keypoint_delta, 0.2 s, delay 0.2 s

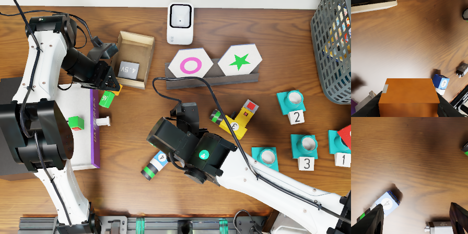R 33 737 199, -9 88 47, 99 4 12, 58. L -165 748 346, 54 83 -12, 77 -55 -34, 38. Camera 900, 2 94 33, 100 -2 0

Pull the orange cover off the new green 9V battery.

R483496496500493517493454562 L521510501504491512564454470
